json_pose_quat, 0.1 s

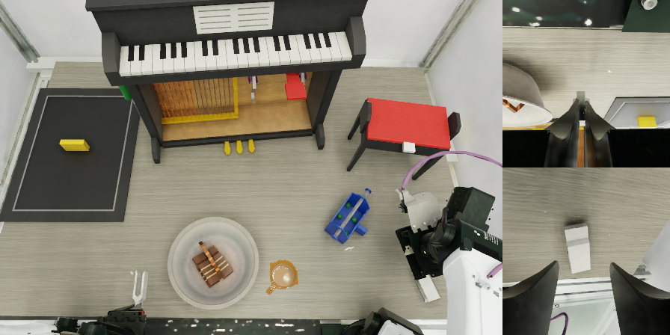R 146 -429 75, 19 -20 -96, 23 -94 24, 54. L 58 165 90, 25 1 -97, -2 100 0, 8. Camera 12 -44 826, 43 -2 -90, 0 -100 2
{"right": {"position": [0.146, -0.429, 0.075], "rotation": [0.113, 0.982, 0.128, 0.084], "gripper": 0.054}, "left": {"position": [0.058, 0.165, 0.090], "rotation": [0.125, -0.009, 0.992, 0.002], "gripper": 0.008}}

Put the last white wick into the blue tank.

{"right": {"position": [0.145, -0.432, 0.076], "rotation": [0.121, 0.981, 0.127, 0.086]}, "left": {"gripper": 0.000}}
